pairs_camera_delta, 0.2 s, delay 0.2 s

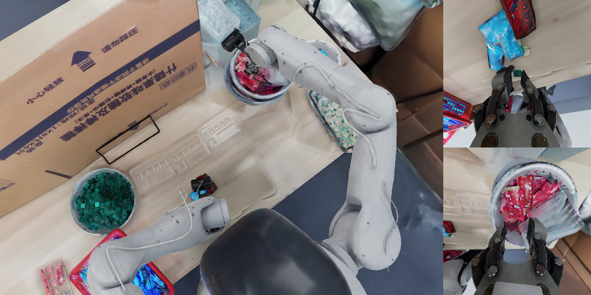R 108 -272 1160, -9 0 100, 69 -72 6, 44. L -32 226 1231, -2 12 99, 97 -24 5, 13. Camera 1306, 0 -25 -97

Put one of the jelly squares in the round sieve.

R: position x=-20 y=+44 z=-26 rotation rx=-2.3 ry=+0.5 rz=+0.2 grip=+1 | L: position x=-61 y=-11 z=-16 rotation rx=+0.4 ry=+0.1 rz=+4.4 grip=-13
